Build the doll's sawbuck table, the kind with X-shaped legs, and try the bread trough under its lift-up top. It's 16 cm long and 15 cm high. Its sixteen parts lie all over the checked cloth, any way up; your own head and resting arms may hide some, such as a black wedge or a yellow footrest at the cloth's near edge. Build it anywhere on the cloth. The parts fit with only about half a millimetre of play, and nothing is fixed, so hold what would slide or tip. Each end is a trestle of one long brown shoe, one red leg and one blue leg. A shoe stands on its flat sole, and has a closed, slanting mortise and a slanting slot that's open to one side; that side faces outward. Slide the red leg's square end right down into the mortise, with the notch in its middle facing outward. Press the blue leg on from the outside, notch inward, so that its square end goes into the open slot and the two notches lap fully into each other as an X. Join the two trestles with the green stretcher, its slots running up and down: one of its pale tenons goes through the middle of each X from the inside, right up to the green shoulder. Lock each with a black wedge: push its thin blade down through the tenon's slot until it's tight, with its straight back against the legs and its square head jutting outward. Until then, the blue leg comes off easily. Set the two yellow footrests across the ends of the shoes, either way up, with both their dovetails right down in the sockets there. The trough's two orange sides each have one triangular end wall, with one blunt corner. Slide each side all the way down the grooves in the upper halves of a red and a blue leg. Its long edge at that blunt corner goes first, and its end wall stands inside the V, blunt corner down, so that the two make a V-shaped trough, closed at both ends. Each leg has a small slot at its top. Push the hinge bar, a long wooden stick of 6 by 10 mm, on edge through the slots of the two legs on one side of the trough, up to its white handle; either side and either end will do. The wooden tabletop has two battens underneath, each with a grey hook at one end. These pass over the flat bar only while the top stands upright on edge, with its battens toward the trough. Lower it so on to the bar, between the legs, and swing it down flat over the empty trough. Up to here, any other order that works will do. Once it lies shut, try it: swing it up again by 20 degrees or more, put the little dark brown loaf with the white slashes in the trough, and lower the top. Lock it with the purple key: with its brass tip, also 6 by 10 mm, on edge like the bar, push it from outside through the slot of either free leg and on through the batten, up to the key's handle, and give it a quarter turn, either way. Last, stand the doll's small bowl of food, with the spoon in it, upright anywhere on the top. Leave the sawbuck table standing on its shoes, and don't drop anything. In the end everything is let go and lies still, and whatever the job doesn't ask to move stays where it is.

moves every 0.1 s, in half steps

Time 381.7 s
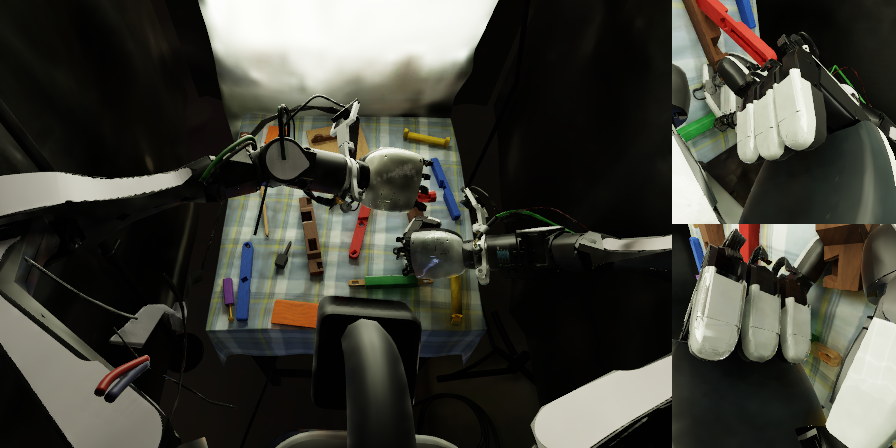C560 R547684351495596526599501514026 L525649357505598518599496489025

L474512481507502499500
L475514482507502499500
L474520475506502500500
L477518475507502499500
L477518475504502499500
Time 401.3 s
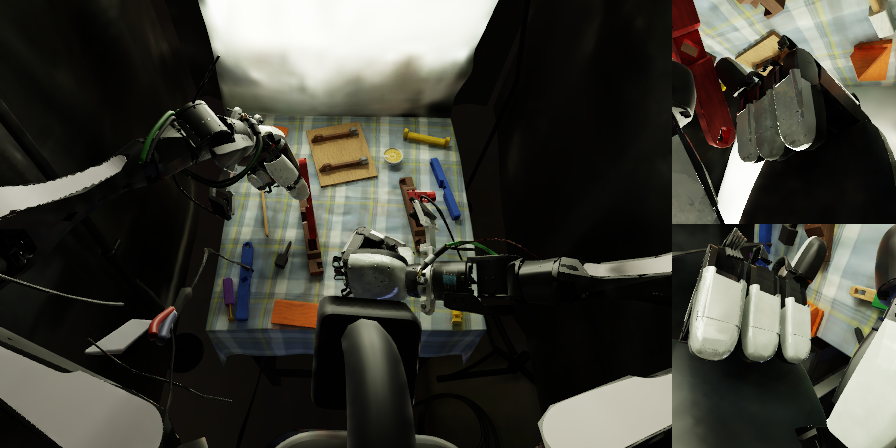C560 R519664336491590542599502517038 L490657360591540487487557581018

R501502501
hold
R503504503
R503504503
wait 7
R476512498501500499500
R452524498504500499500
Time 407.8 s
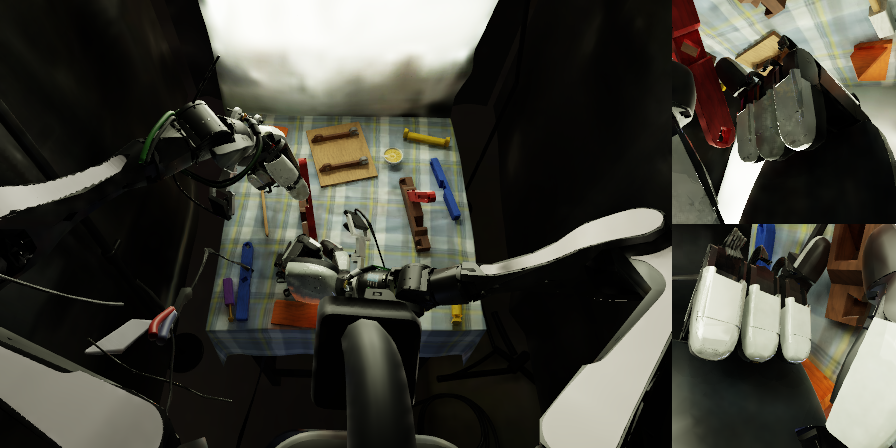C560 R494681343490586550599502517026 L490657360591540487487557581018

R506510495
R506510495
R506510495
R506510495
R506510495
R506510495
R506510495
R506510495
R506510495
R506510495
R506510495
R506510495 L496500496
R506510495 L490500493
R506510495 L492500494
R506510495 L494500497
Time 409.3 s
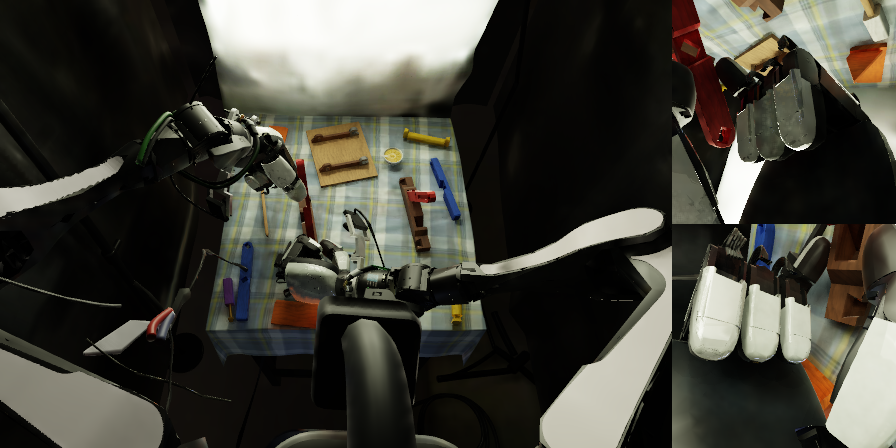C560 R494680343490586551599502517026 L489658359591540487486557581018

R504510496
R504508496
R504508496
R504508496
R504508496
R503508494
R503508494
R504508496
R504508496
R504508496
R503508494
R503508494 L502502496
R504508496 L503506492
R504510496 L505510490
R504508496 L502512493
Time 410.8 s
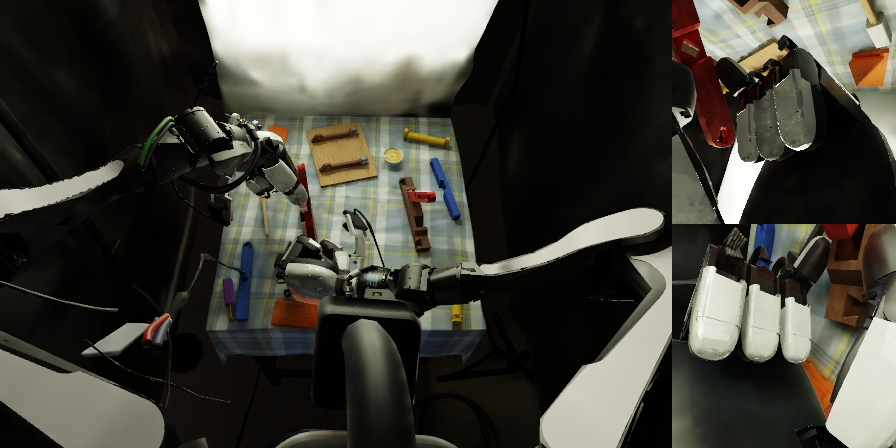C560 R494680343490585551598501517026 L490659358591540487486558581018

R503508494 L500512497
R504508496 L501514501
R504508496 L501514499
R504508496 L500514492
R503508494 L500510489
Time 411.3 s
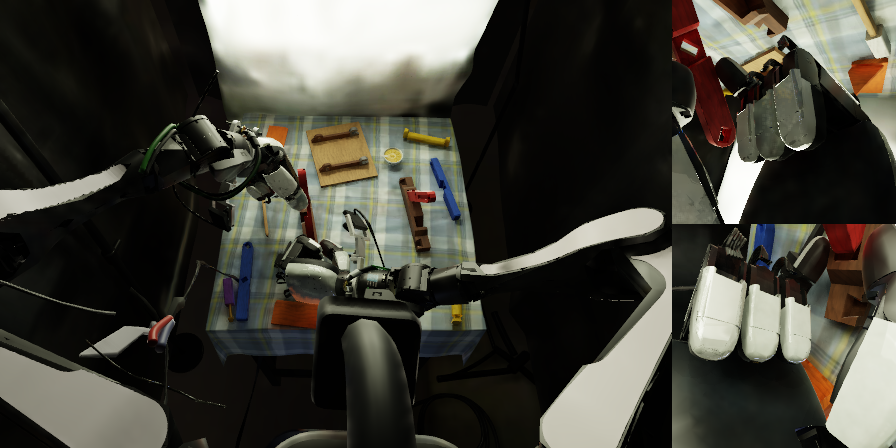C560 R494680343490585551598501517026 L490662357591540487486558580018

R503508494 L500508489
R504508496 L502504493
R504508496 L500502497
R504508496
R504508496
R504508496
R503508497
R503508497
R503508497
R504508496
R504508496
R504508496
R503508497
R503508497
R504508496 L502506496503500500490
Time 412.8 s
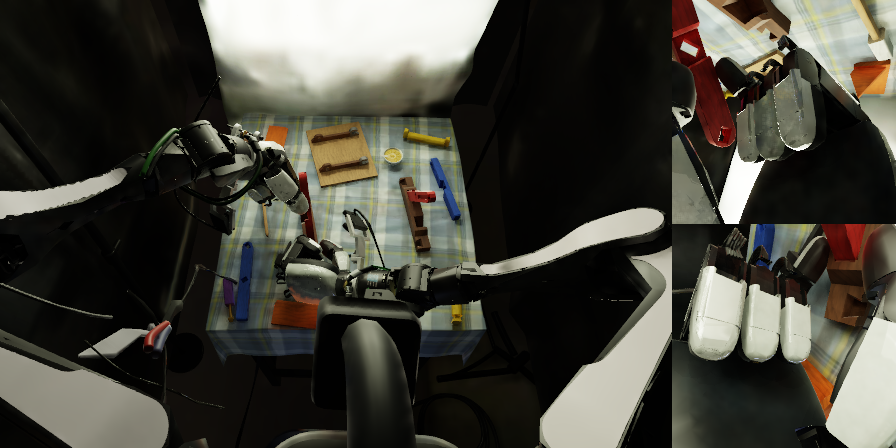C560 R494680343490585551598501518026 L490662356591540487486557581018

R506508497 L503510492
R504508499 L500506492
R503508497 L500508492
R504508499 L500510492
R506508497 L502508493
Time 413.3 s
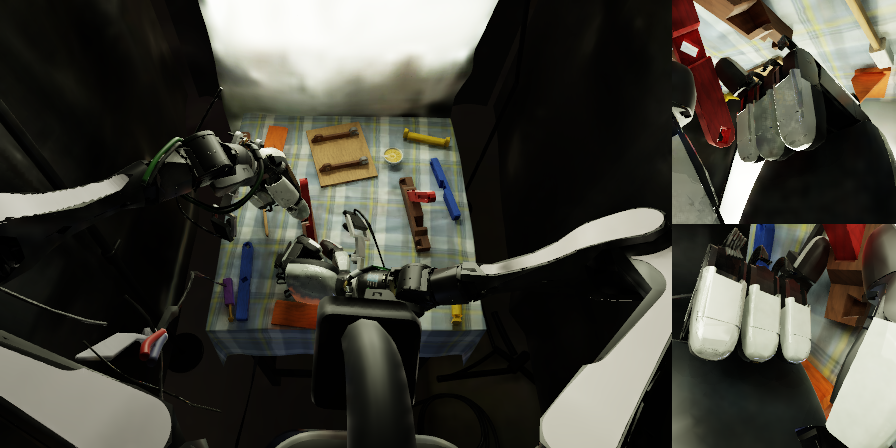C560 R494680343490585551598501518026 L490664354591540488486556582018

R506508497 L500504497
R504508499
R503508497
R503508497
R506508497
R504508499
R504508499
R503508497
R504508499
R506508497
R504508499
R503508497
R503508497
R504508499497502500521 L500500500
R506508497497502500521 L500496500
R506508497497502500517
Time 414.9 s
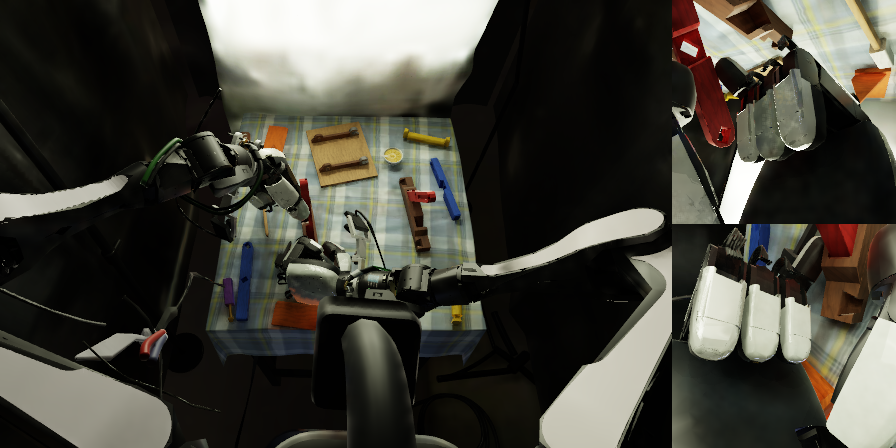C560 R495683342492587549599500517032 L490664354591540488486556582018

R500502500501500499510
R493486507504500504507
R493484510503502506506
R493468501503502506506
R492454497503500509505
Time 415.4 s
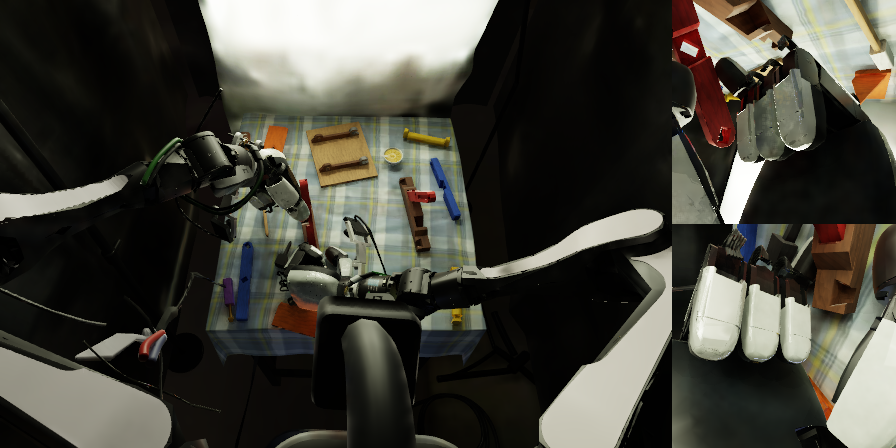C560 R496684340494588548598497517036 L490664354591540488486556581018

R489446494504500510505
R489446502507500510505
R487448504507500510505
R488450508508500509505
R488454508508502509500
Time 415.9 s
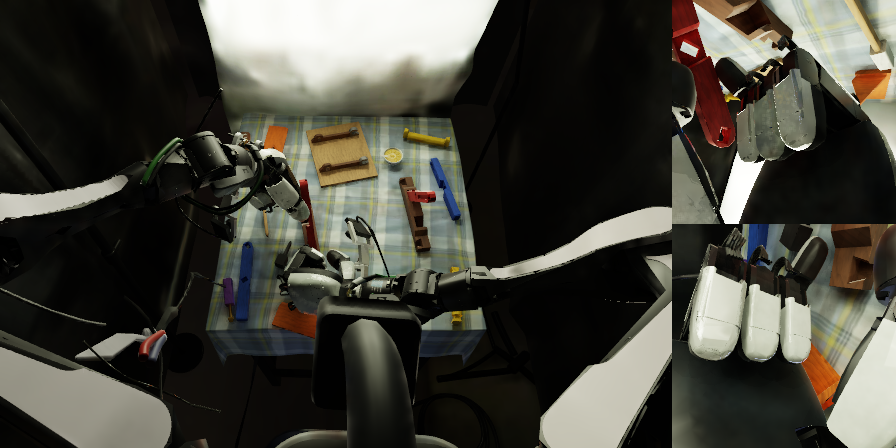C560 R496679337494588547598497518037 L490664353591540488486556581018

R488454508508502509500
R486456505507502510500
R487456507508500512500
R488460508507500510500
R490464512508502509500
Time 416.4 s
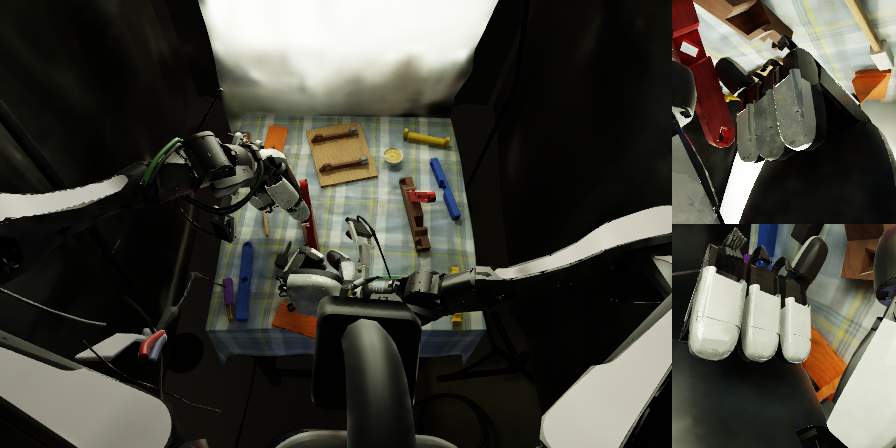C560 R496676335493588547598497519037 L490664353591540488486556581018

R488468517508502509500
R487470515507502510500
R488470517507502510500
R488470517507502510500
R488470517508502509500
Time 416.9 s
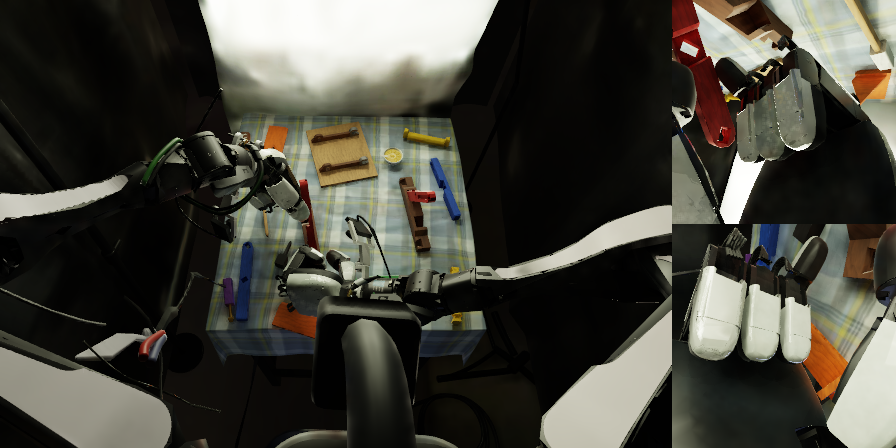C560 R496676335493588546598498519037 L490664353591540488486556581018

R488470517508502509500
R488470517508502509500
R490472515508502509500
R490472515508502509500
R490472515507502510500
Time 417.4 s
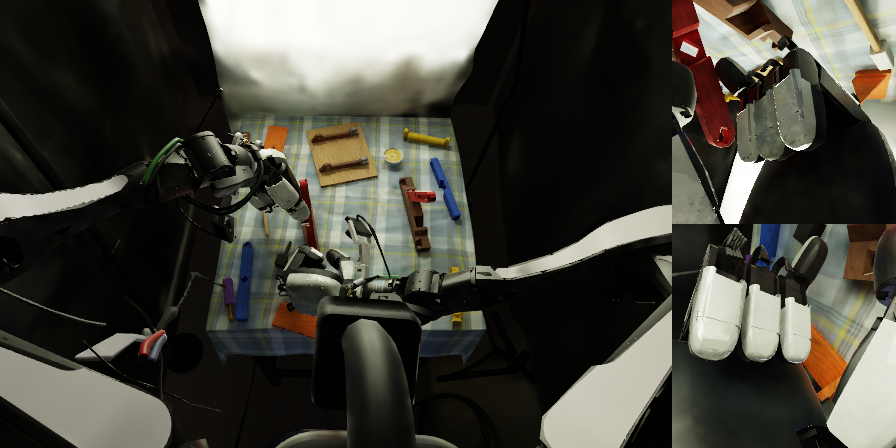C560 R496676335493588546598498519037 L490664353591540488486556581018

R488472514507502510500
R488472517508502509500
R488472517508502509500
R488470517508502509500 L503496503501504499490
R488472514508502509500 L504490507501506499490
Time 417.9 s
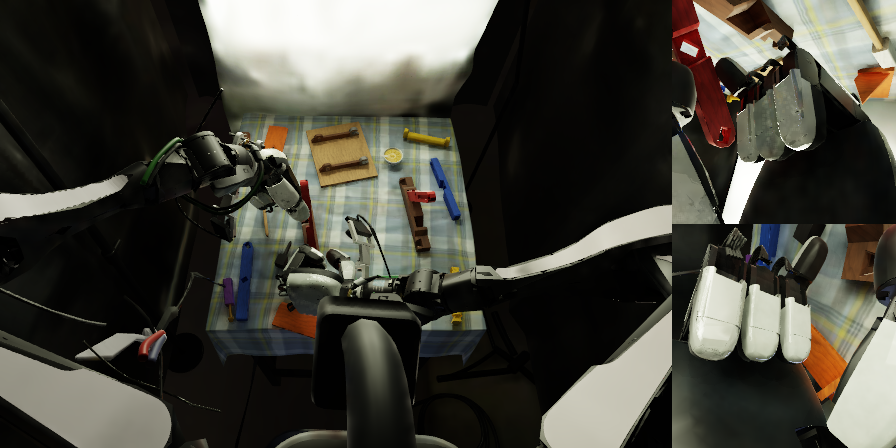C560 R496676335493588547598498519037 L491664353590541485488556582018

R488472514508502509500 L510490510501512499490
R488472514507502510500 L512494513500516497490
R488470514507502510500 L517496515500516497490
R488472514507502510500 L518496516500516497490
R487472515508502509500 L518496516500516497490
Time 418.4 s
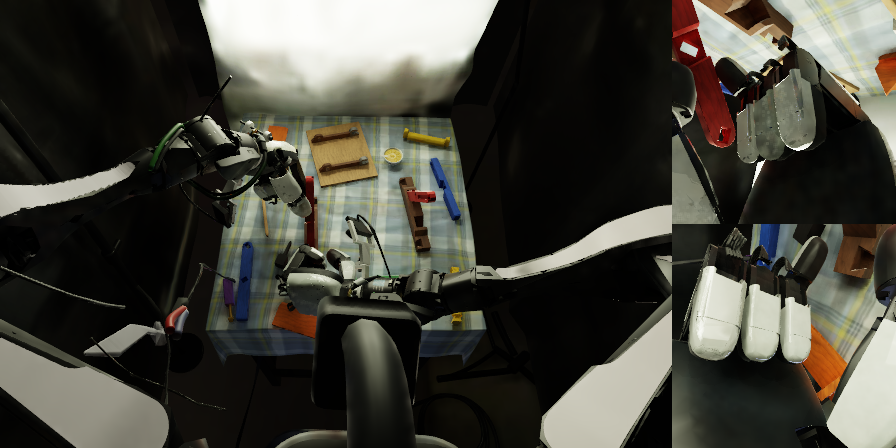C560 R496676335493588547598498519037 L492664355586542472500556583018

R487472515508502509500 L518496516500516497490
R488472514507502510500 L518496516500518497490
R488472514507502510500 L519496515500518497490
R488472517508502509500 L519498515499516499490
R488470517508502509500 L518498513499516499490
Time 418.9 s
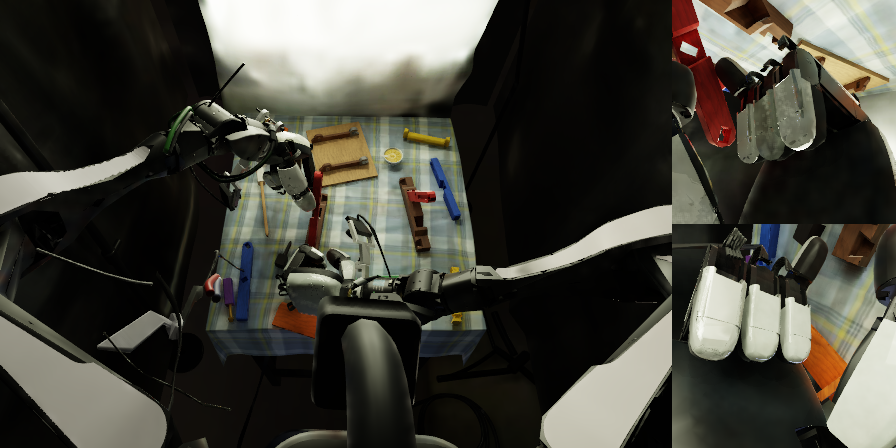C560 R496676335493588547598498519037 L495663358580542458514555582018

R488470514507502510500 L519498515497516497490
R490472515507502510500 L519498515500516497490
R488472514508502509500 L517504512500512497490
R487472515508502509500 L512510507499508499490
R487472515507502510500 L507508504
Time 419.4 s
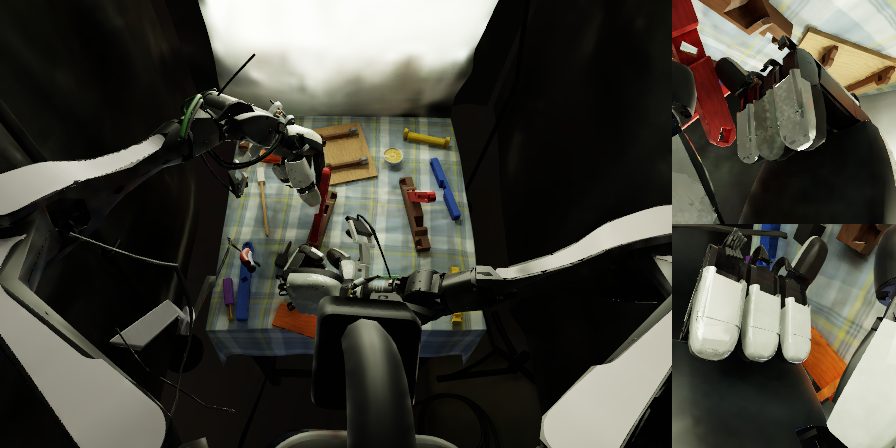C560 R496676335493588547598497519037 L497664360575541449524556580018

R488472514507502510500 L506504503
R490472515508502509500 L504504502
R488472517508502509500 L503504500
R487472515507502510500 L503504500
R487470515507502510500 L503504500
R490470515508502509500 L503504500
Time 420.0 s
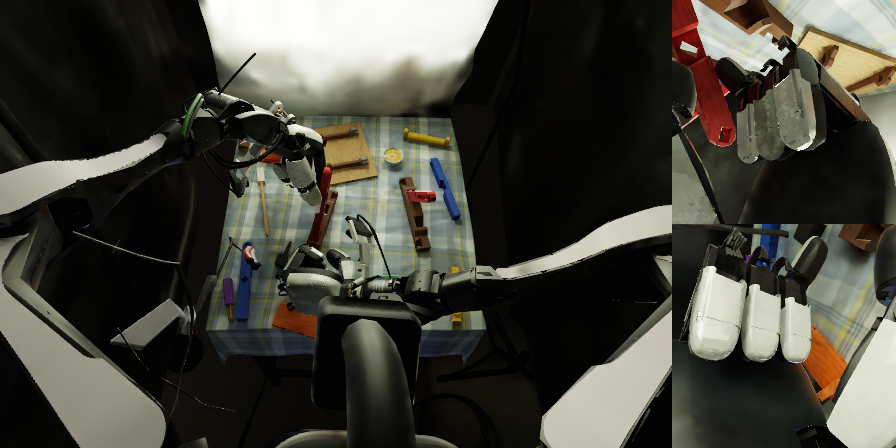C560 R496676335493588547598498519037 L498664361576541449524556579018

R490472515508502509500 L503504500
R488472514507502510500
R488472514507502510500
R487472515508502509500
R488472517508502509500
R487472515507502510500
R490472515507502510500
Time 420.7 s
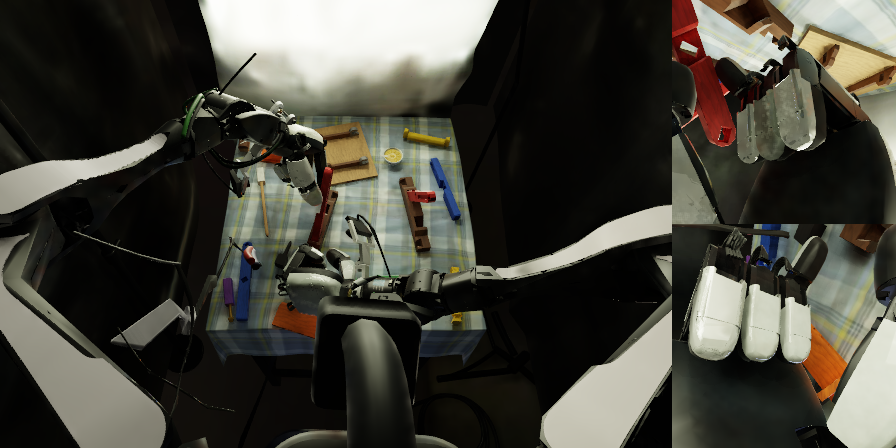C560 R496676335493588547598498519037 L498664361576540449524556579018

R490472515508502509500
R488470517508502509500
R487472515507502510500
R487472515507502510500
R488472514507502507500
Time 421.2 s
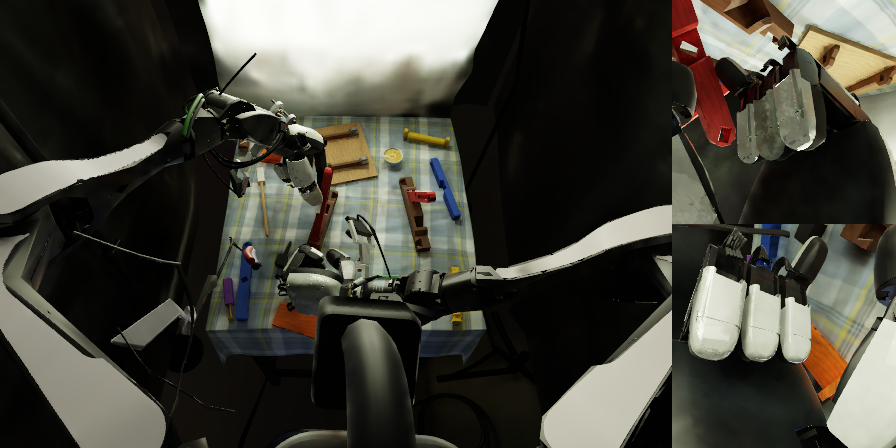C560 R496676335493588547598498519037 L498664361576540449524556579018

R488472514508502509500
R488472514507502510500
R488472514507502510500
R488472517508502509500
R487472515508502509500 L500504500
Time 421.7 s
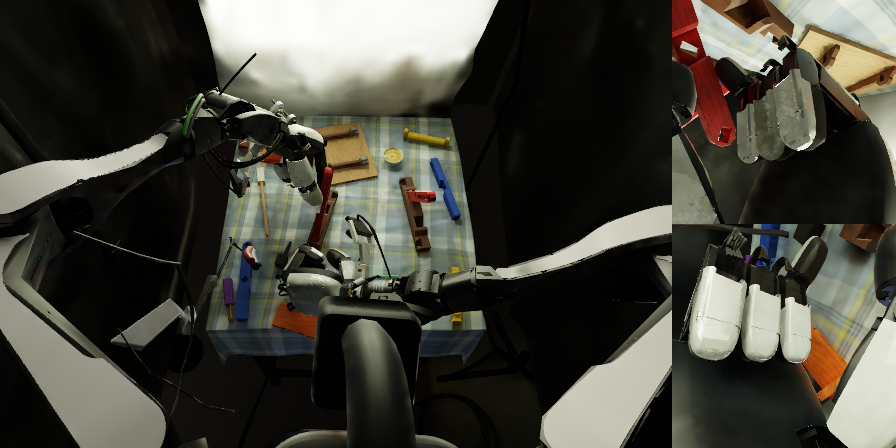C560 R496676335493588547598498519037 L498664361576540449524556579018

R488472514507502510500 L500508500
R488472514507502510500 L499510499
R488472517508502509500 L496510496
R488470517508502509500 L495510494
R488470517508502509500 L492510497
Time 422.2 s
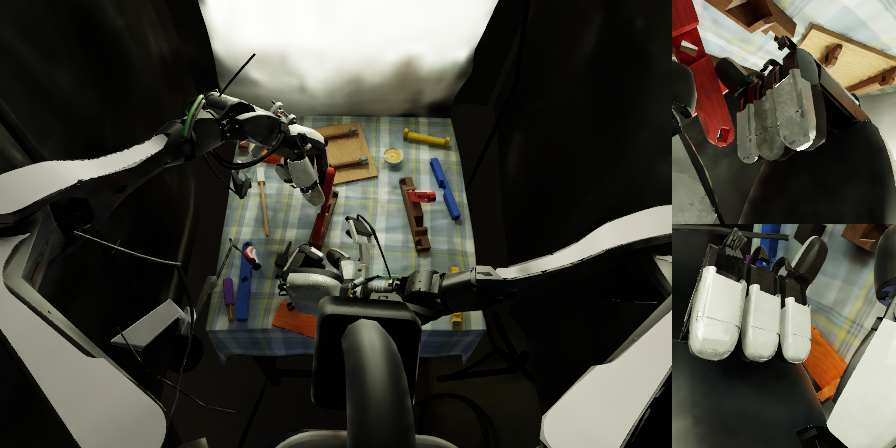C560 R496676335493588547598498519037 L499664361577539449524556579018

R488472517507502510500 L490510498
R488472514507502510500 L490510498
R488472514508502509500 L490510498
R488472514508502509500 L489510500
R488472514507502510500 L489510500
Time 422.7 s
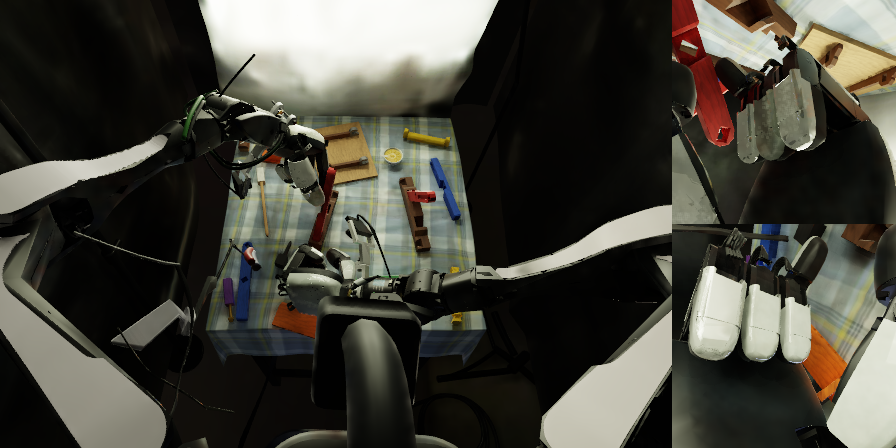C560 R496676335493588547598498519037 L499664360577539449524556579018

R487472515507502510500 L489510500
R488472517508502509500 L490510498
R488472517508502509500 L490510498
R488472514507502510500 L490510498
R488472514507502510500 L490510498
R488472514508502509500 L490510498
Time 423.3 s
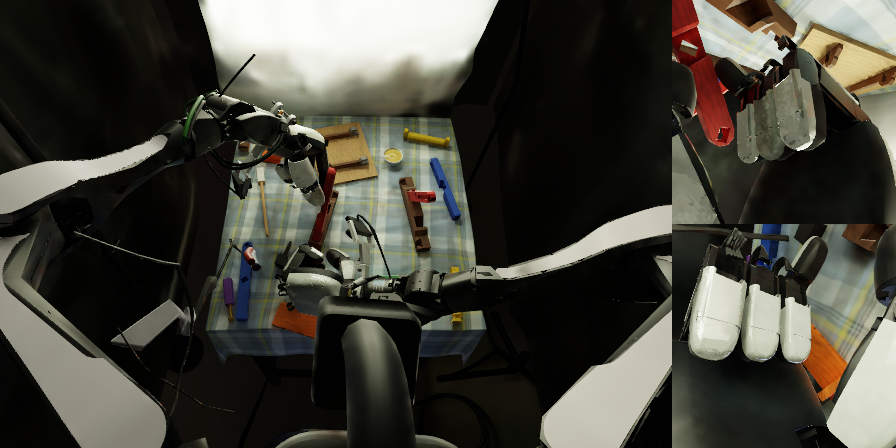C560 R496676335493588547598498519037 L499664360577539449524556579018

R488472517508502509500 L493504501501500501490
R490472515505502509500 L499496501501500499490
R490472515507502510500 L497498503
R487472515508502509500 L497498503
R490472515508502509500 L496498501
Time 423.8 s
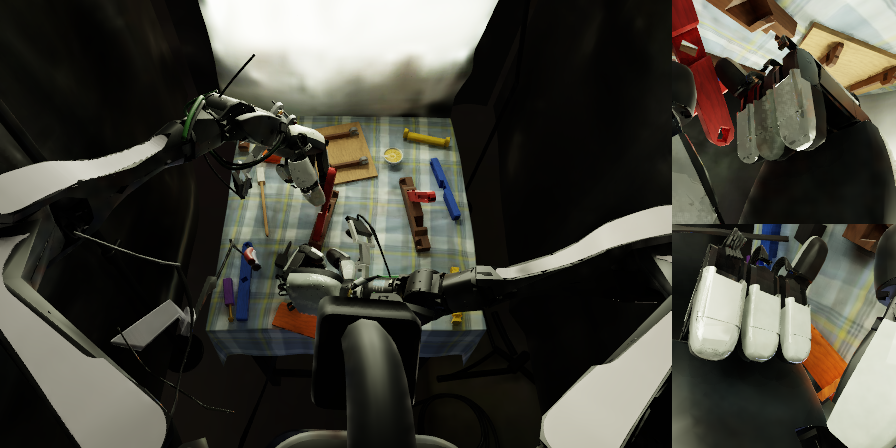C560 R496676335493588547598498519037 L499664360577539449525555580018

R488472514507502510500
R488472517508502509500
R487472515508502509500 L497498503
R487472515507502510500 L497498503
R488472514507502510500 L497498503
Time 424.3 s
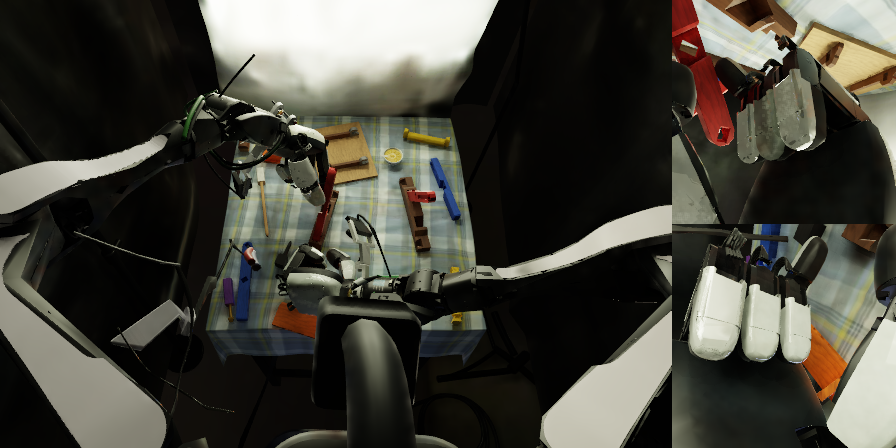C560 R496676335493588547598498519037 L499664360577539449525555580018

R490472515508502509500
R488472517508502509500
R487472515507502510500
R488472514507502510500
R490472515507502507500
